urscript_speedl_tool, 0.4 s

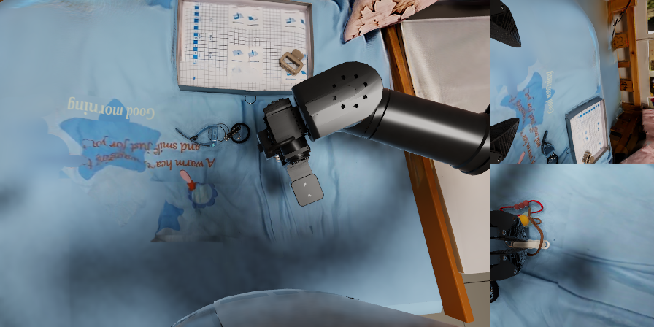R 121 632 204, 10 98 19, -92 17 -37, 8. L -397 400 82, 29 57 77, 94 -4 -33, 92. Camera 680, 7 97 25, 100 -8 0

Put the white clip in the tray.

speedl(in_tool([-0.021, 0.002, -0.015, -0.04, -0.09, 0.02]), a=5) # right
rq_move(255) # right
speedl(in_tool([0.000, 0.000, 0.000, 0.00, 0.00, 0.00]), a=5) # left
rq_move(0) # left
